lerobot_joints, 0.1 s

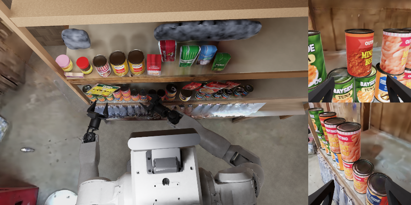R joints -7 -34 51 106 -28 -7 -2, 480 63 144, 64 74 -23, 75 -66 -1, 68. L joints -25 19 6 -98 22 -20 22, 478 323 123, 95 -31 7, -31 -95 0, 68. Camera 74 31 1346, 30 -2 -95, -6 -100 0
{"right_j1.pos": -7.5, "right_j2.pos": -34.3, "right_j3.pos": 50.7, "right_j4.pos": 105.8, "right_j5.pos": -28.0, "right_j6.pos": -6.7, "right_j7.pos": -2.2, "right_grip.pos": 75, "left_j1.pos": -25.4, "left_j2.pos": 18.9, "left_j3.pos": 6.4, "left_j4.pos": -98.1, "left_j5.pos": 21.9, "left_j6.pos": -19.7, "left_j7.pos": 22.2, "left_grip.pos": 75}

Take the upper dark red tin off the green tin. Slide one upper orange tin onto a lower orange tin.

{"right_j1.pos": -9.4, "right_j2.pos": -32.0, "right_j3.pos": 51.8, "right_j4.pos": 102.9, "right_j5.pos": -27.3, "right_j6.pos": -5.2, "right_j7.pos": -0.1, "right_grip.pos": 75, "left_j1.pos": -25.4, "left_j2.pos": 18.9, "left_j3.pos": 6.4, "left_j4.pos": -98.1, "left_j5.pos": 21.9, "left_j6.pos": -19.7, "left_j7.pos": 22.2, "left_grip.pos": 75}
